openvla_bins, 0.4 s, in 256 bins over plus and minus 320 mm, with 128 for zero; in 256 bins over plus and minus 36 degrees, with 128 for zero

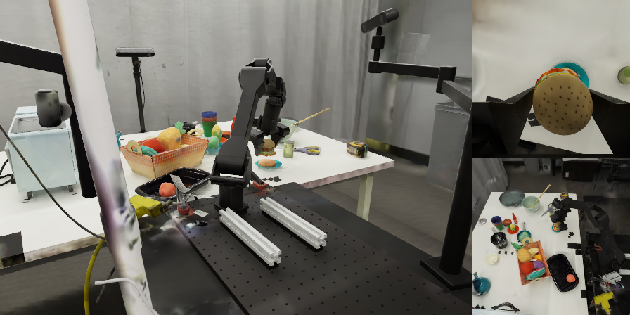R 103 -23 1313, -14 88 45, 72 -22 65, 69. Camera 477, -1 -94 -33

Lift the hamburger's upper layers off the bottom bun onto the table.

123 132 126 128 128 128 184
